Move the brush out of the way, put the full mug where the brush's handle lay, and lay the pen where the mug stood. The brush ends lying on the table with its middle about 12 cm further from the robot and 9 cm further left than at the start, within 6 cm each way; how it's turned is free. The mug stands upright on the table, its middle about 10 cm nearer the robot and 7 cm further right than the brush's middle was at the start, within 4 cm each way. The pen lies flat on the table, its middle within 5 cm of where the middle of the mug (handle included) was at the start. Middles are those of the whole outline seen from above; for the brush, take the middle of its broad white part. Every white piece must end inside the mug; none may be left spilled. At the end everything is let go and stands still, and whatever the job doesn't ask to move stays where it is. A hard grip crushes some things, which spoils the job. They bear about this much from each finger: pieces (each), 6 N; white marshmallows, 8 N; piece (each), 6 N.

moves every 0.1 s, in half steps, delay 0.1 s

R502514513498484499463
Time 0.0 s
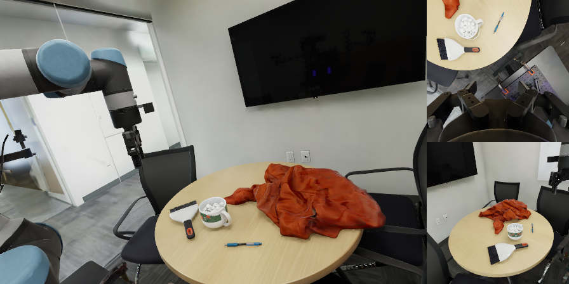C514 R437540394497600499528499404085

R502530524494470498463
R505562553490448499463
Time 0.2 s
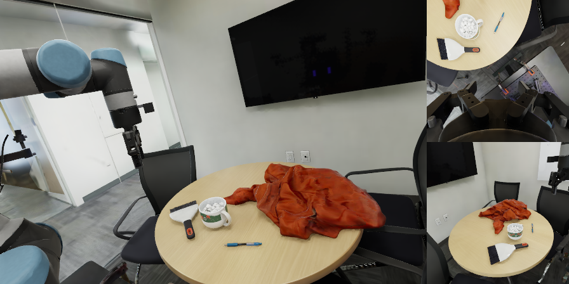C514 R437540395498600499530499405085

R508592575487434500490
R507624600483418500477
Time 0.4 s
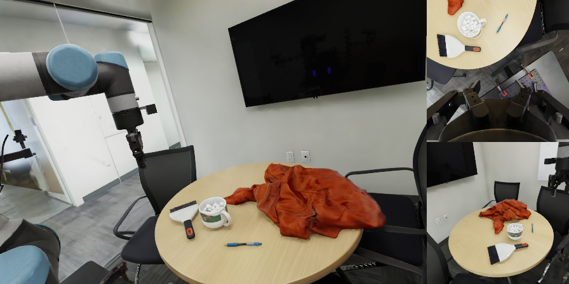C514 R437544398499600496541497409057

R509646618482408502491
R507662630479398505500
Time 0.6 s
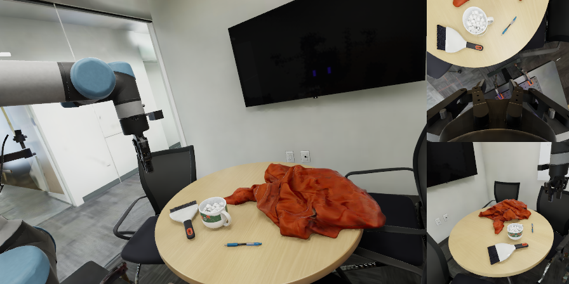C514 R438551404500600493556494417048

R507670636476392507500
R508676639476388508500
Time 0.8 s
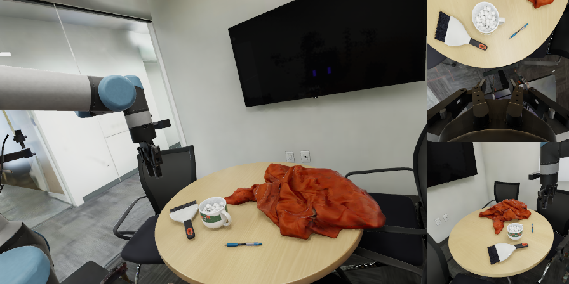C514 R439558410501599490569492428048

R508676641475386510500
R508678639474388512500
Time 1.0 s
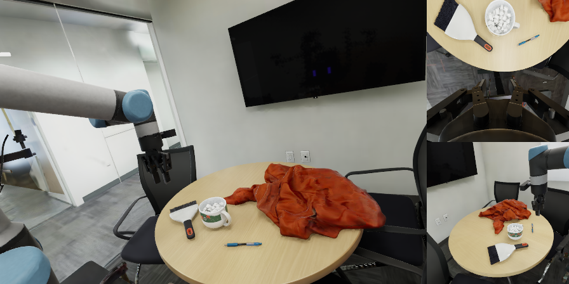C514 R440568419502599485583490446048

R508680639474390514500
R509686630475398517500
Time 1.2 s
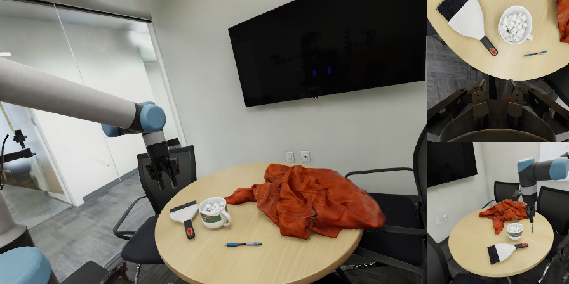C514 R441581429504598480596490473048

R508692622477404517500
R506690598479416516500
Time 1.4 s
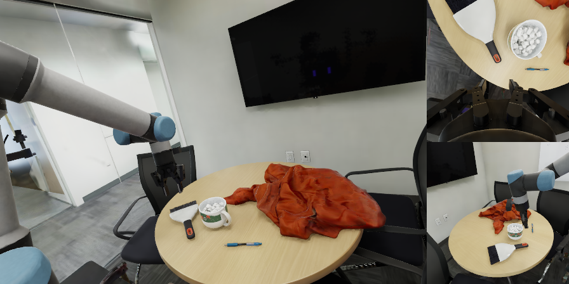C514 R441592438506597476600493495048

R504686573482426515500
R500660547485448512500
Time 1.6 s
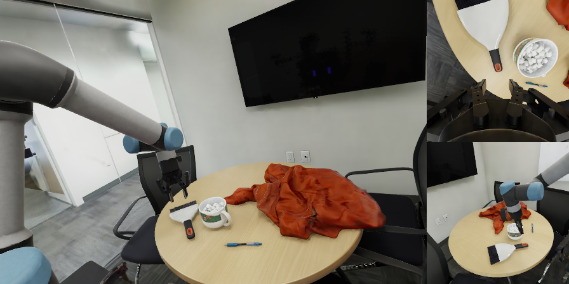C514 R442600442507596474600495508048

R500632525491466507500
R500590513494480504500
